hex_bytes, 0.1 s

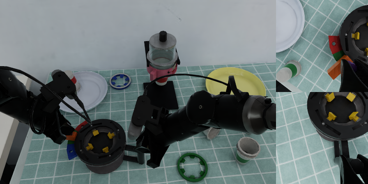R -17 500 290, -59 79 13, 22 1 98, 18. L -195 470 325, 34 91 24, 61 -1 -79, 13. Camera 586, -3 73 68, 100 4 0

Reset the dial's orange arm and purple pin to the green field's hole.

8008008007FB801807F4A7FA7FF810800800800F72
